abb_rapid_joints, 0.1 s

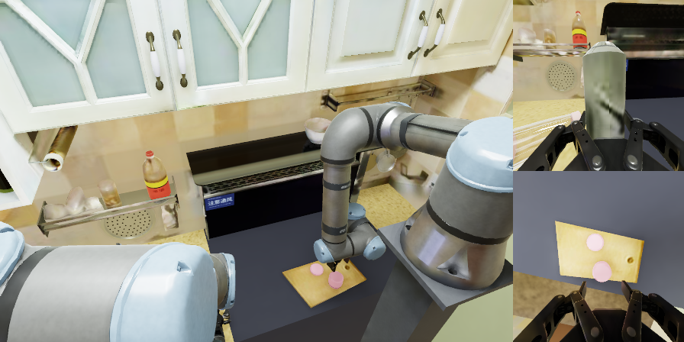R joints -92 -201 -83 13 90 -17, 400 -455 137, 0 0 -100, 24 -97 0, 73. L joints -108 -234 -38 -89 -105 180, 458 86 104, 100 -6 0, -6 -100 0, 74. Camera -214 114 1203, 75 -26 -61, -32 -95 0
T_ROB_R: MoveAbsJ [-92.4,-200.5,-83.0,13.5,90.2,-16.6], vmax, fine, tool0;
T_ROB_R: g_MoveTo 73.1;
T_ROB_L: MoveAbsJ [-107.9,-233.7,-37.7,-88.9,-104.6,179.7], vmax, fine, tool0;
T_ROB_L: g_MoveTo 74.4;

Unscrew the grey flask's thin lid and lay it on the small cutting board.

T_ROB_R: g_MoveTo 73.6;
T_ROB_L: MoveAbsJ [-107.8,-233.5,-37.7,-89.2,-104.5,179.7], vmax, fine, tool0;
T_ROB_L: g_MoveTo 34.1;
